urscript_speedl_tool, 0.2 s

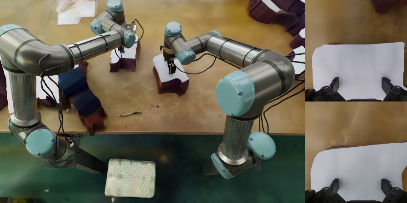R 80 995 670, -1 100 2, 25 2 -97, 88. L -185 995 823, 0 100 2, -12 2 -99, 88. Camera 1095, -1 91 41, 100 1 0

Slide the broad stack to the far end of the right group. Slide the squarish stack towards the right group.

speedl(in_tool([0.060, -0.007, 0.000, 0.00, 0.00, 0.04]), a=5) # right
rq_move(1) # right
speedl(in_tool([0.034, 0.011, 0.001, 0.00, 0.00, 0.00]), a=5) # left
rq_move(0) # left
